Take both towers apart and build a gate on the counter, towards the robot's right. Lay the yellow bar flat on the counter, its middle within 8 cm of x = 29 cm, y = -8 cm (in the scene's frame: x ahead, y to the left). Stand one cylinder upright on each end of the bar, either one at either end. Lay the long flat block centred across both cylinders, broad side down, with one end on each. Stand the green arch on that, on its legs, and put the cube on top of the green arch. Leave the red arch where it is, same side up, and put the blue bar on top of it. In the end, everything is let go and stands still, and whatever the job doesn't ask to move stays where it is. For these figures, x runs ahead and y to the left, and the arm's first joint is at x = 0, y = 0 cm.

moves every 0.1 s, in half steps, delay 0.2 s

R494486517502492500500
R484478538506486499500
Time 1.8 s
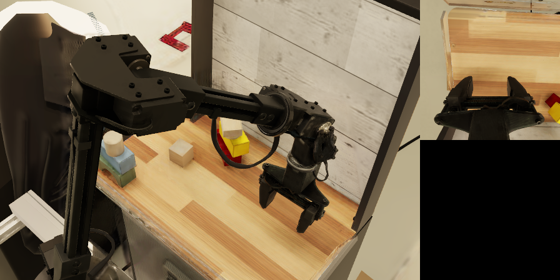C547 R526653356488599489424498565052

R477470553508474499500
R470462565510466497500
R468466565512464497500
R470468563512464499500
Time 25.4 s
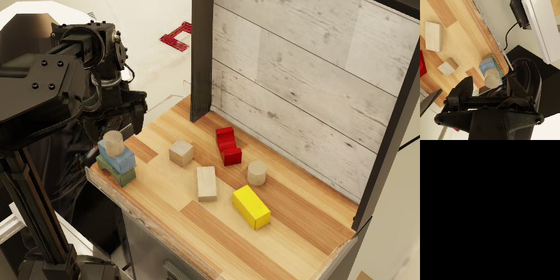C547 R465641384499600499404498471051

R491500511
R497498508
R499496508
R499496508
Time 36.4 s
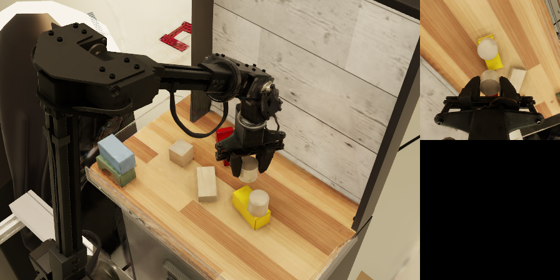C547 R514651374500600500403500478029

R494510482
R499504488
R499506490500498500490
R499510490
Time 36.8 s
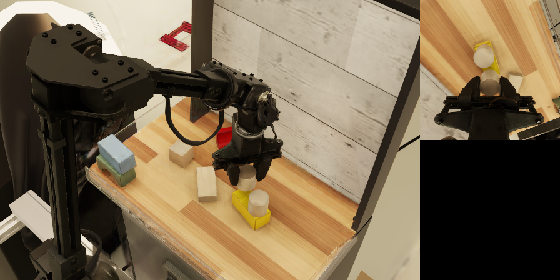C547 R513653372500600500403500476029

R497512490498500502490
R497512490
R499506492
R499504494
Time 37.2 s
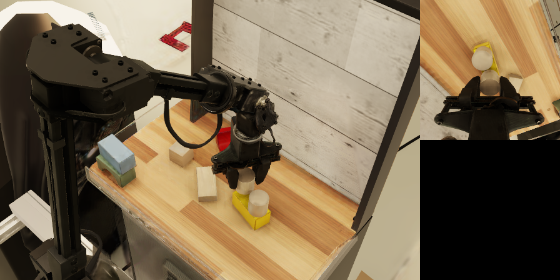C547 R513654372501600500403501475029

R499504494
R499502494
R500502496
R499502494
R500502496
hold
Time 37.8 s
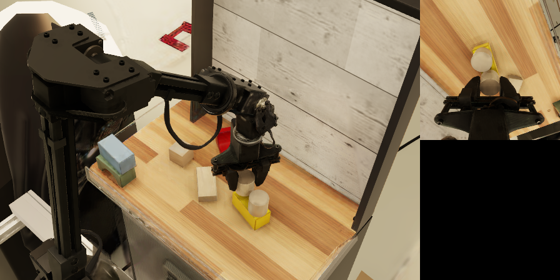C547 R513655371501600500403501475029

hold
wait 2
R500506498
R502512496
R502512496
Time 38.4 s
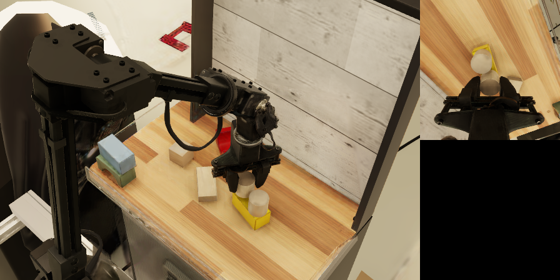C547 R513655371501600500403501475029

R502512496
R502506498500500500524
R500504498498500502524
R500502500500500500519
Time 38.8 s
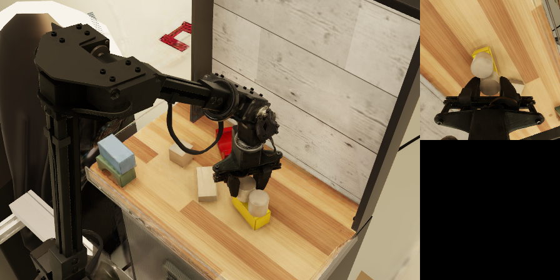C547 R514657370501600500403500475032

hold
R502480504
R505460508502500498500
R505440506
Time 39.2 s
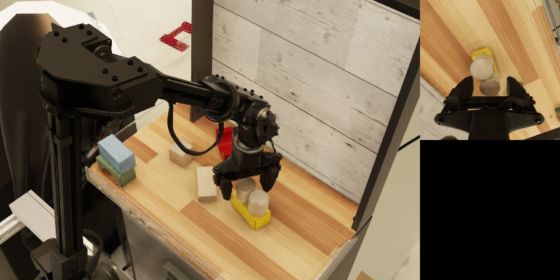C547 R513658369499600499403499475051

R505422508
R489440515504502498500
R478460524504506498500
R459494530502514500500
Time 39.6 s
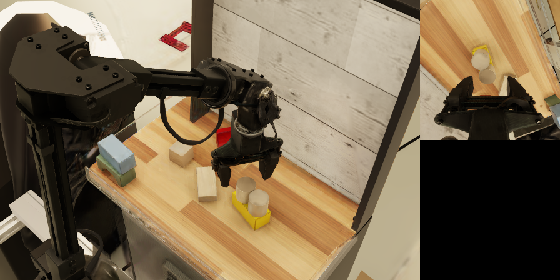C547 R513647370499600499403499476051

R445516536500518498500
R453518531500512498500
R454526525500510500500
R460530522500514500500
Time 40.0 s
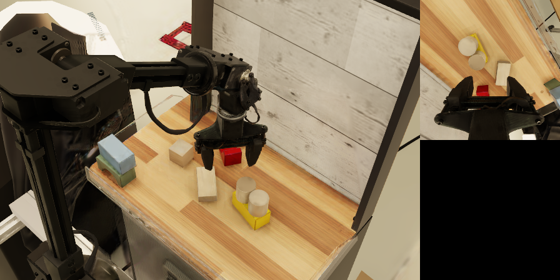C547 R505647376500600500401500488051

R469522515498506502500
R483524510
R488528505
R488528501
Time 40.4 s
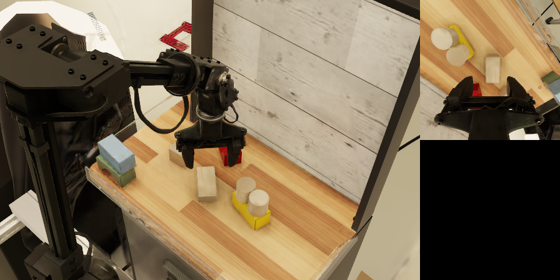C547 R501652379501600501400501493051

R492522503
R494518503
R494518501
R494514501
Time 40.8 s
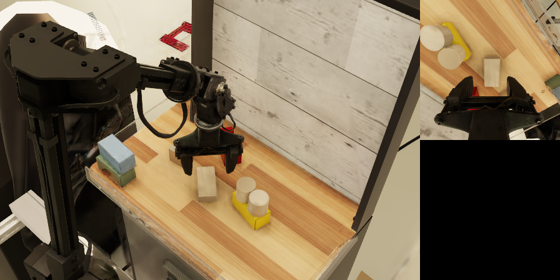C547 R500656379500600500400500493051

R496514500
R496514502
R496516500498502500500
R496508500
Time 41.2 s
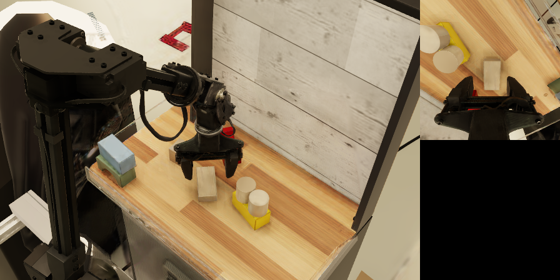C547 R500659379500600500400500493051

R494504503
R494502503
R496500502
R496500502
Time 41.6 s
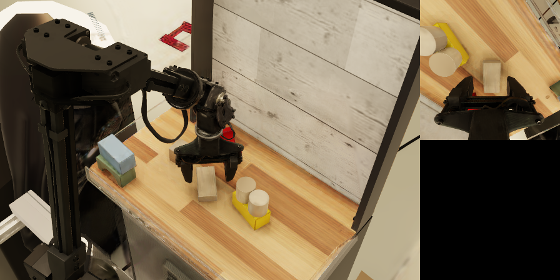C547 R500660379500600500400500494051

R496500502
R496500502
hold
hold
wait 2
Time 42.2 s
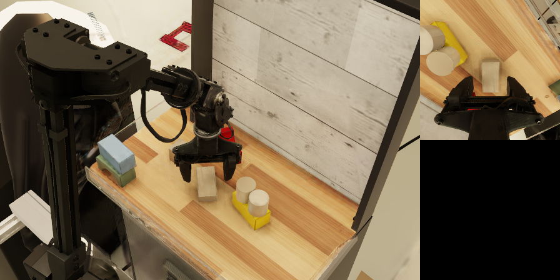C547 R499660379500600500400500494051

R500510500
R500518502502500498500
R500528500
R498534498
R498522498500500500460
R500508498500500500460
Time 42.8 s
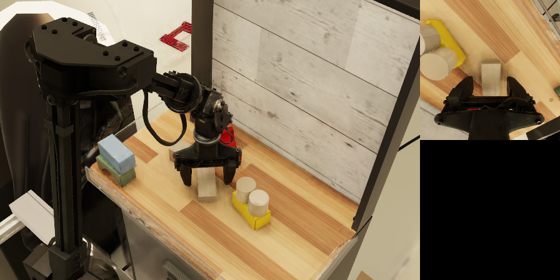C547 R499665380501600501400501495051

R502500500500500500463
R500502500500500500472
R502480504502500500472
R503460508502498500472
